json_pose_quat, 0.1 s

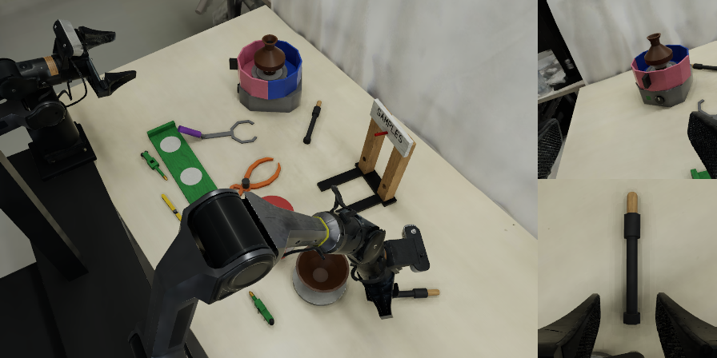R 403 -357 68, 35 -17 -92, -46 -89 -1, 43. L 180 310 214, 97 6 -22, 0 -96 -28, 100. Camera 48 -518 870, 30 48 -82, 85 -52 1
{"right": {"position": [0.403, -0.357, 0.068], "rotation": [0.043, 0.952, -0.233, 0.195], "gripper": 0.043}, "left": {"position": [0.180, 0.310, 0.214], "rotation": [0.111, -0.774, 0.088, -0.617], "gripper": 0.100}}

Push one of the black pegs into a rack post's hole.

{"right": {"position": [0.405, -0.360, 0.068], "rotation": [0.043, 0.951, -0.234, 0.197]}}
